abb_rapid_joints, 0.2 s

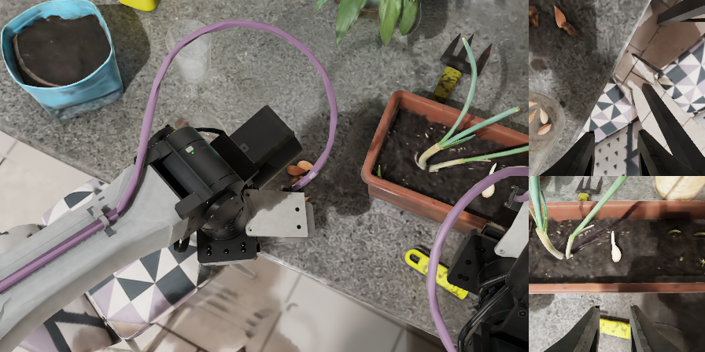R joints -18 47 42 -39 0 0, 253 -309 208, 69 -22 -69, -30 -95 0, 20. L joints -43 99 81 -66 4 38, 242 -6 147, 4 -12 -99, -99 -17 -2, 28. Camera 78 -56 854, 32 3 -95, 10 -99 0
T_ROB_R: MoveAbsJ [-17.9,47.3,42.0,-38.5,-0.3,0.2], vmax, fine, tool0;
T_ROB_R: g_MoveTo 20.2;
T_ROB_L: MoveAbsJ [-42.6,99.0,80.8,-65.7,3.5,37.5], vmax, fine, tool0;
T_ROB_L: g_MoveTo 27.9;

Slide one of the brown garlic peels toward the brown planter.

T_ROB_R: g_MoveTo 20.5;
T_ROB_L: MoveAbsJ [-42.4,102.1,73.6,-42.4,4.1,19.3], vmax, fine, tool0;
T_ROB_L: g_MoveTo 28.1;
